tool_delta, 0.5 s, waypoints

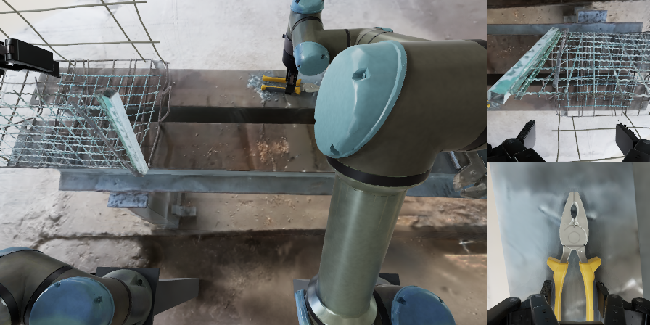R 145 753 586, 0 100 0, -15 0 -99, 51. L -351 350 308, 2 89 45, -100 0 4, 88. Camera 763, -1 93 38, 100 1 0

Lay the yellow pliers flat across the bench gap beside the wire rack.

R500499474500500500460
